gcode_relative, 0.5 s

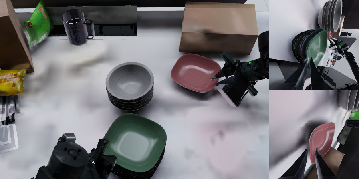R 538 -258 34, 34 58 -74, 38 63 67, 23. L 263 54 92, 59 -51 -63, 48 -41 78, 8. Camera 7 0 708, 60 0 -80, -3 -100 -2

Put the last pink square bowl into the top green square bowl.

T1 G91 G1 X-0.7 Y0.1 Z1.7 A0.2 B-0.1 C-0.3 S0.0
T2 G91 G1 X-7.9 Y6.9 Z7.5 A0.2 B0.1 C-0.1 S40.4
